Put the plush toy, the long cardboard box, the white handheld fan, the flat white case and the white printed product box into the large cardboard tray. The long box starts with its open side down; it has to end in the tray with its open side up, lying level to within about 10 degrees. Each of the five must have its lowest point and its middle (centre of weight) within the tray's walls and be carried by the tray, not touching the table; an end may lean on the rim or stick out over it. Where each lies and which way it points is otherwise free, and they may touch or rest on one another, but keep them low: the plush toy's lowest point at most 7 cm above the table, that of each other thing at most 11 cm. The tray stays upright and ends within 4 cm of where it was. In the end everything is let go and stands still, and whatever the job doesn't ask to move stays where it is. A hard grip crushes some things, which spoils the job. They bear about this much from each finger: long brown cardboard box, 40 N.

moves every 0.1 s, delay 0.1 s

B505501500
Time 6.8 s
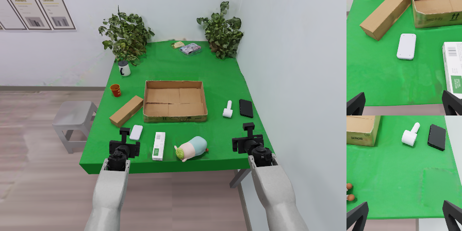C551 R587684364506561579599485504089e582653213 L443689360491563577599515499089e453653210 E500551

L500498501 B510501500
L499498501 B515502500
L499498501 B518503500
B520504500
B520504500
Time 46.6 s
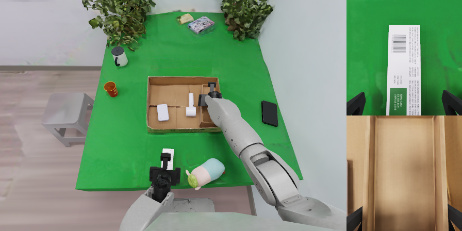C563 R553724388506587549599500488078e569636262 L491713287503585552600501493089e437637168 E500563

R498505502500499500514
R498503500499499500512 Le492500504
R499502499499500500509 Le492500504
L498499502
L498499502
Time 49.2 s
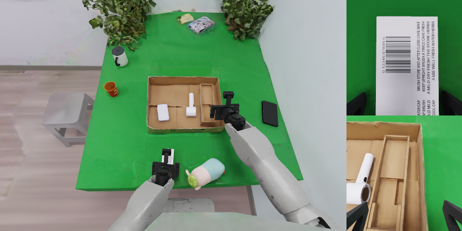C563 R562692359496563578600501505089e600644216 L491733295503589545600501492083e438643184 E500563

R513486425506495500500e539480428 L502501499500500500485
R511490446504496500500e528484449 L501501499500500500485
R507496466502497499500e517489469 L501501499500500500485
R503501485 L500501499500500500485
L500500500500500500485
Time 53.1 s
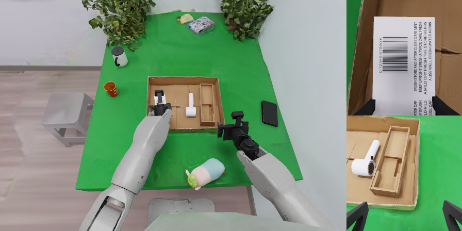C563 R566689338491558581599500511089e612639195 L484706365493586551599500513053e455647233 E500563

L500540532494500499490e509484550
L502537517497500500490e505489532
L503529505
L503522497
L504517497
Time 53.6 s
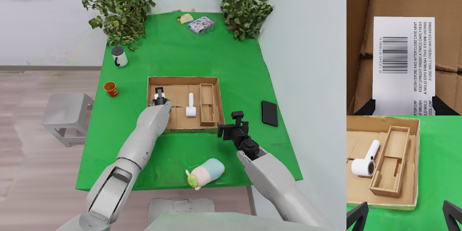C563 R566689338491558581599500511089e612639195 L483722375492589545599501514053e458641251 E500563

L503508499499500499536
L504502501499500499536
L504502499499500499526
L504504497499501499506
L504504496
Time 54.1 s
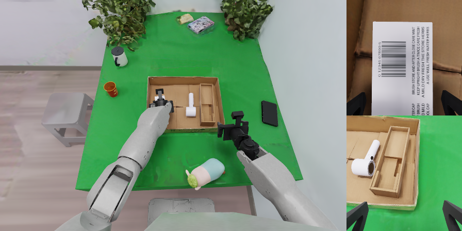C563 R566689338491558581599500511089e612639195 L483724376493589545599501514088e459641252 E500563

L502504496
L502503498
L501502499
L502501499
L502500500
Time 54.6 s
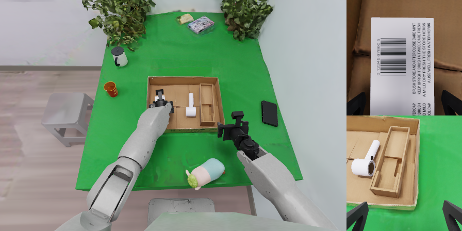C563 R566689338491558581599500511089e612639195 L483725375493589545599501514088e459641252 E500563

hold
hold
hold
hold
L500492500
L500483500
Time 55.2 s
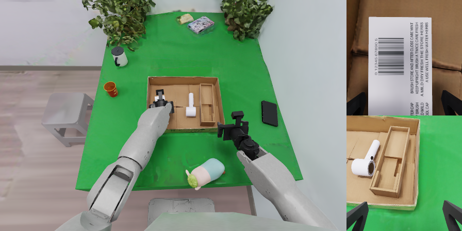C563 R566689338491558581599500511089e612639195 L483725375493589544599501513088e459641251 E500563

L501470499
L499463498
L506464480504504500500
L511468464507508500500e470512456
L515478445511516502500e448510444
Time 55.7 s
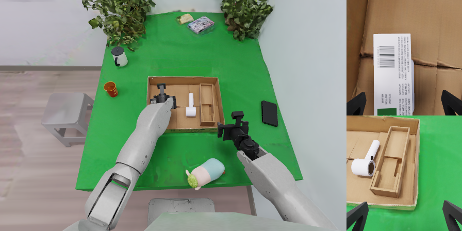C563 R566689338491558581599500511089e612639195 L488707373496587549600499510088e455643245 E500563

L514484438514522504500
L509486439518525506500e426495449
L510485438519527507500e424487457
L516484434520530508500e424481463
L521482429520533509500e427476468
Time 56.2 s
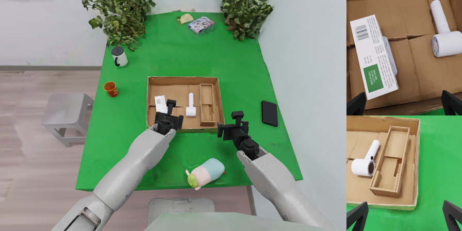C563 R566689338491558581599500511089e612639195 L498701349511575566597505478088e432644224 E500563

L524485422516536510500e429472475
L526487416512538511500e434470483
L527490413505539511500e440469492
L526490416501538510500e449470502
L524492424495532508500e464477505
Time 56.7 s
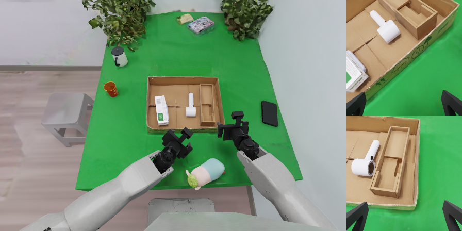C563 R566689338491558581599500511089e612639195 L512696315539567564570523433088e409635217 E500563

L520492439493523506500
L522494451493511502500
L528500446492506500500
L526511452493502500500
L525518460495501499500
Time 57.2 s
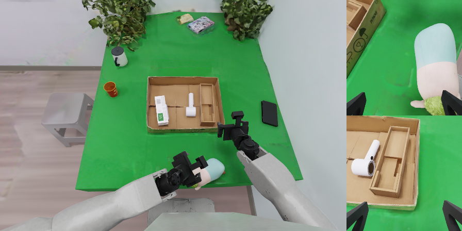C563 R566689338491558581599500511089e612639195 L524695286550576541546517413088e402631216 E500563

L516518484
L507519499
L501511507
L500503505
L500499503
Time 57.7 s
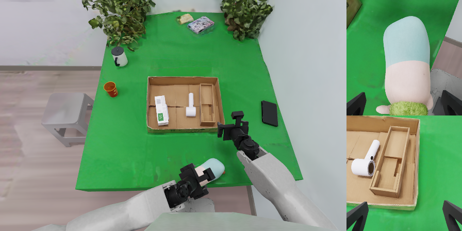C563 R566689338491558581599500511089e612639195 L530703277551577538545513412088e407634213 E500563

L500499502
L500498503
L500499502
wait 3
L502506502497500501500
L505512503494501501500
L508518504489501500500
L507521506487500500500
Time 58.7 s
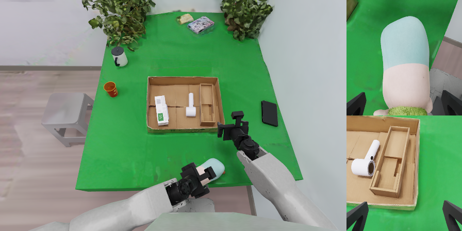C563 R566689338491558581599500511089e612639195 L532705278551579533545509411088e409636214 E500563

L508526507492500501500
L510530507
L511529503
L509525501
L507518500
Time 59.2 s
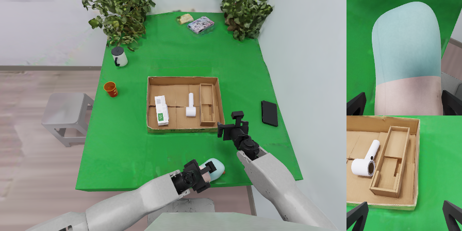C563 R566689338491558581599500511089e612639195 L536719282551582526545501411088e417639219 E500563

L504515499
L502507501499500500492
L501502500499500500492
L500501500500500500485
L500501499500500500485
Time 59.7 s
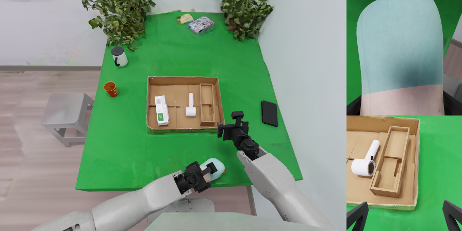C563 R566689338491558581599500511089e612639195 L538722282551582526545500411079e420641219 E500563

L499501499500500500485
L500501499499500500485
L500501499500500500492
L500501499500500500492
L500494499500500500492
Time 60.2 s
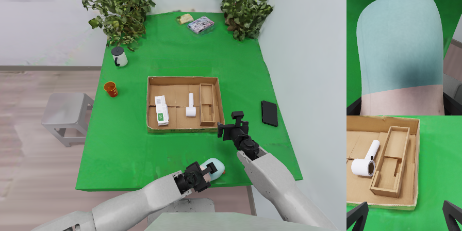C563 R566689338491558581599500511089e612639195 L538722282551582526545500411077e419640219 E500563

L500488499
L498479501
L499469505
L494469516501498500490
L492473523502497500490
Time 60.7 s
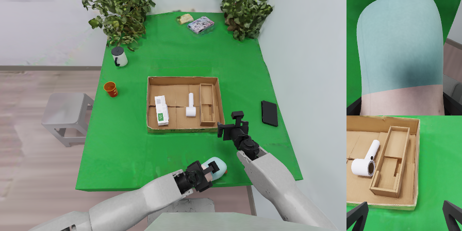C563 R566689338491558581599500511089e612639195 L538715282551582525545500410077e418640220 E500563

L493480524503496500490
L494486519503497500490
L497493508e495496508
L499497501e495497507
L498498502
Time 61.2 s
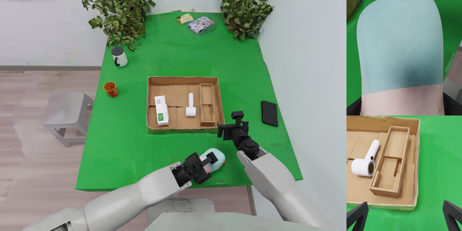C563 R566689338491558581599500511089e612639195 L536708289550582529549502413077e417639222 E500563

L498497503
L498497503
L498497502
L499498502
L499499502
hold
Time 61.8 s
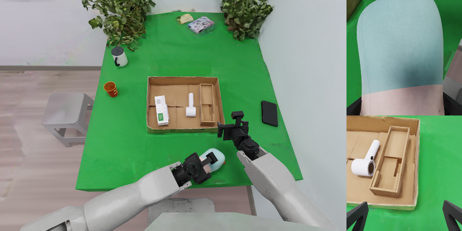C563 R566689338491558581599500511089e612639195 L536708289550582530548502413077e416638223 E500563

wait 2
L498496508501498499490
L497492515502496499490
L492485533506490499490
L490482542507486499490
L487480555510480497490
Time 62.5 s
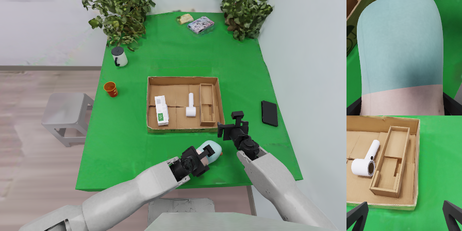C563 R566689338491558581599500511089e612639195 L531704301546579540557508418077e417639223 E500563

L491481558511477495490
L491485560509475493490
L490489561506475493490
L489491563503475493490
L490492565500475492490
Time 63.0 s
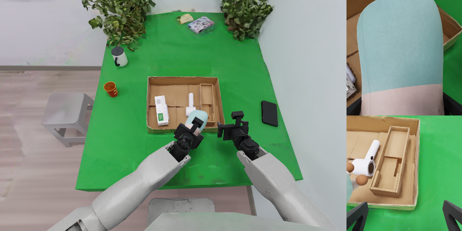C563 R566689338491558581599500511089e612639195 L522695333528567568586514451077e430644221 E500563

L492492568495475492490
L493493570492476493490
L492497572489479494490
L492499576487481495490e560489561
L491505574488487497490e545481569
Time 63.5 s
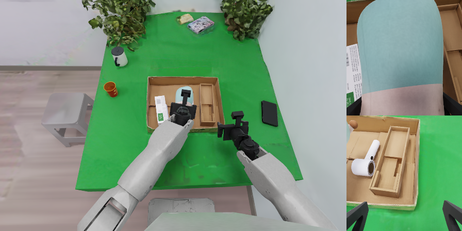C563 R566689338491558581599500511089e612639195 L512694365506574568599503488077e454646234 E500563

L492509571490493499490e530474572
L494523557492497499490e519473564
L492534548494499500490e515472557
L494542530496499500490e512479540
L498543513e512485525
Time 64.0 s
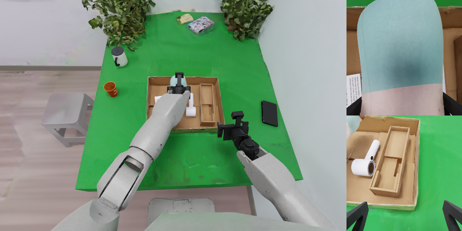C563 R566689338491558581599500511089e612639195 L507703391501581558600500498077e466637259 E500563

L505535501
L508531495
L506523497
L505515500
L504505502501501500514
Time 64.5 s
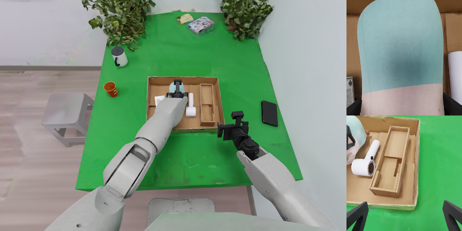C563 R566689338491558581599500511089e612639195 L506720391501583556600500498076e470633266 E500563

L505500501501501500514
L505502498500501500510
L504503497
L504502497
L504502497
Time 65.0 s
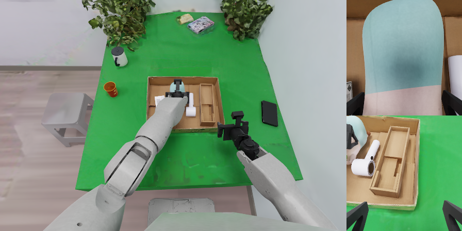C563 R566689338491558581599500511089e612639195 L506719392501582557600500498089e471633267 E500563

L503502498
L502501499
L502501499
hold
hold
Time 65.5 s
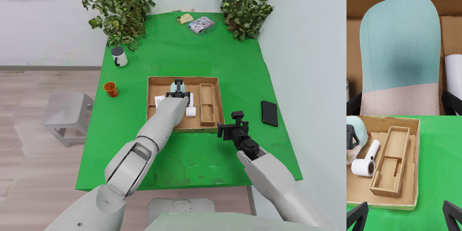C563 R566689338491558581599500511089e612639195 L508719392502582557600500497089e471633267 E500563

hold
hold
L500492500
L500484500
L499466500
L495456498502499500500
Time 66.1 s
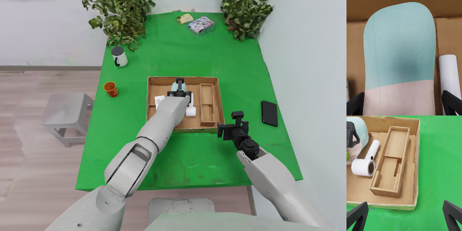C563 R566689338491558581599500511089e612639195 L510715392502582557600500496089e470634265 E500563

L485451483510499500500
L480451467515499500500
L475463452514500500500e453527434
L473470446512500500500e454522434
L475479456507499501500e464514450
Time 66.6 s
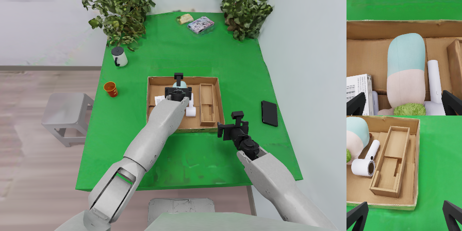C563 R566689338491558581599500511089e612639195 L506693383503572569600499497089e458642249 E500563

L481485468503499501500e475508466
L490493486
L495495498
L496496502
L497497502
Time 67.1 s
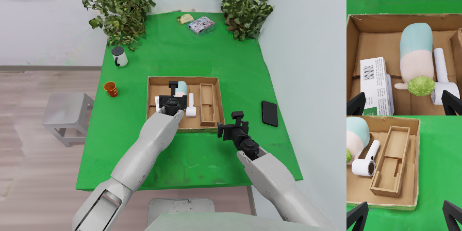C563 R566689338491558581599500511089e612639195 L500690372502569572600501497089e449646236 E500563

L497497501
L497497502
L498498501
hold
hold
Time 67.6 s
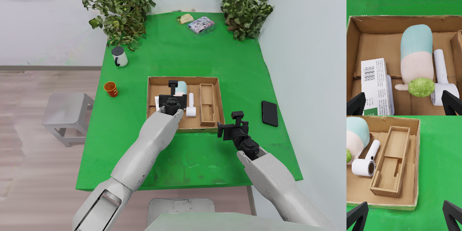C563 R566689338491558581599500511089e612639195 L500689372502569573600500497089e449645237 E500563

hold
hold
hold
hold
hold
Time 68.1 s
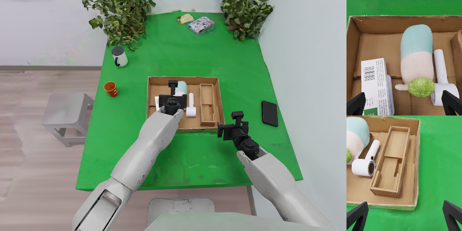C563 R566689338491558581599500511089e612639195 L500689372502569573600500497089e449645237 E500563

hold
hold
hold
hold
hold
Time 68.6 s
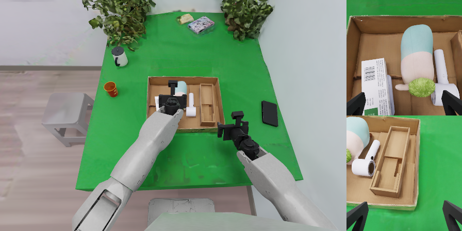C563 R566689338491558581599500511089e612639195 L500689372501569573600500497089e449645237 E500563

done
